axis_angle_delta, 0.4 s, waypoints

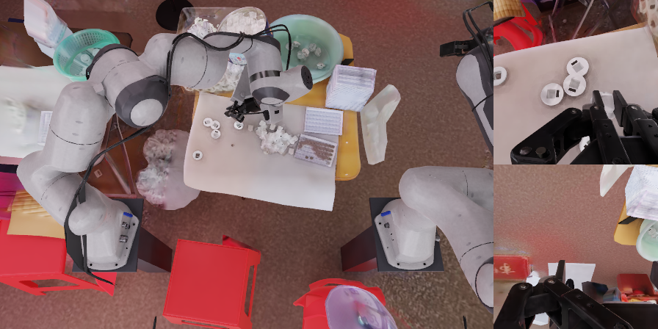R 352 -524 396, 48 2 -88, -3 100 1, 87. L 368 89 65, 10 68 -73, 95 -29 -15, 17. Camera -265 11 1217, 36 2 -93, 0 -100 -2

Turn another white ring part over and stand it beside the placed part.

left position: -4.9 -0.3 0.3; rotation: -0.57 0.75 -0.32 29.5; gripper: 0.0
